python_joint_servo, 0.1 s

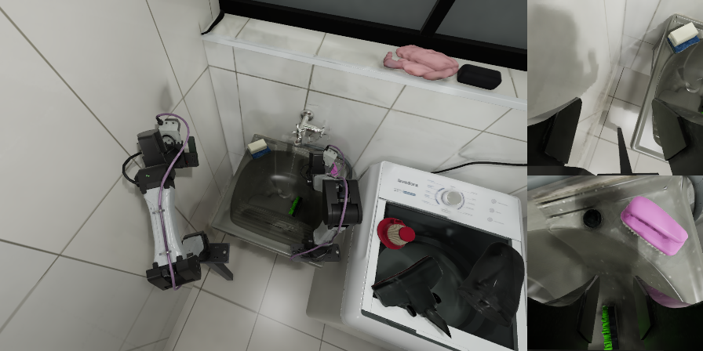R joints 0 92 37 12 24 24, 371 -282 43, 67 -41 -62, -55 -83 -5, 41. L joints 16 58 75 -50 14 9, 278 270 318, 85 -2 -53, -1 -100 1, 87. Camera -192 -15 985, 50 0 -87, 0 -100 0
right.servo_j([0.007, 1.612, 0.648, 0.217, 0.427, 0.427])
right.gripper.move(0.041)
left.servo_j([0.272, 1.011, 1.304, -0.874, 0.246, 0.150])
left.gripper.move(0.087)

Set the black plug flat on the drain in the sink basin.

right.servo_j([0.027, 1.696, 0.658, 0.428, 0.474, 0.347])
right.gripper.move(0.040)
